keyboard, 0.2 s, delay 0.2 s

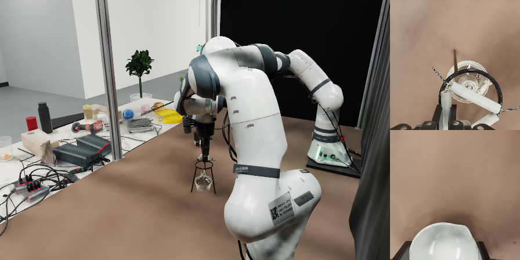R 26 737 1694, 0 100 0, 28 0 96, 67. L 43 586 1177, -1 100 -1, -2 1 100, 10. Camera 757, 0 36 93, 100 0 0

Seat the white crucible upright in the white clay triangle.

R> x40 L> f5 x10
